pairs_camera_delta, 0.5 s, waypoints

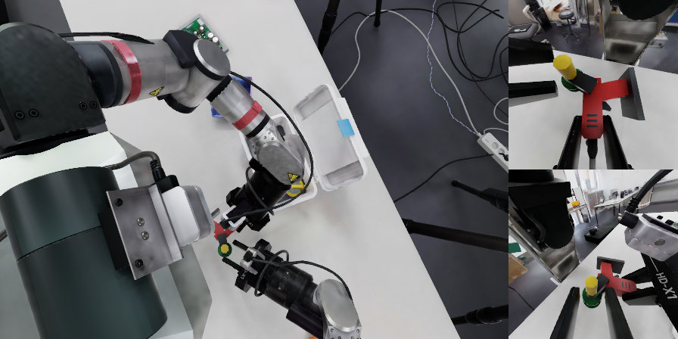R -50 200 717, -84 -37 40, 51 -79 33, 33. L -46 138 781, -52 67 53, -70 -69 19, 26. Camera 918, 0 -15 -99

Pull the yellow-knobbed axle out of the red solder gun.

R: position x=-16 y=-7 z=+7 rotation rx=+0.0 ry=-0.2 rz=-0.1 grip=-1 | L: position x=+0 y=+0 z=+0 rotation rx=+0.0 ry=+0.0 rz=+0.1 grip=-26
